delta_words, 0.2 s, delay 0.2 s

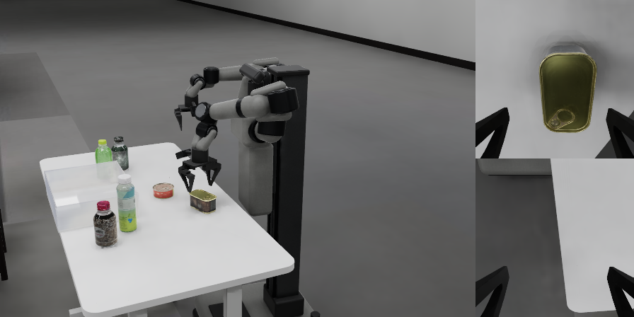R -189 670 2219, 0 100 0, -96 0 -29, 89. L -128 733 1740, -2 100 -1, 73 2 68, 89. Base. Camera 821, 0 34 94, 100 0 0

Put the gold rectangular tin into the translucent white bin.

R right 0 tipaway 0 close 1 L right 4 down 45 away 4 tipaway 0
